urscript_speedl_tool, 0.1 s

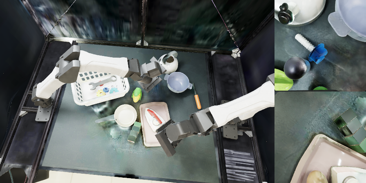R 148 771 136, -51 86 -8, -52 -23 82, 50. L 69 808 400, 42 86 30, 59 -1 -81, 51. Camera 832, 2 91 41, 100 -2 0

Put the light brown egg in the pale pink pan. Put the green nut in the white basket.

speedl(in_tool([0.000, 0.000, 0.000, 0.04, 0.01, 0.03]), a=5) # right
rq_move(81) # right
speedl(in_tool([0.001, -0.001, -0.003, 0.00, 0.00, 0.00]), a=5) # left
rq_move(78) # left
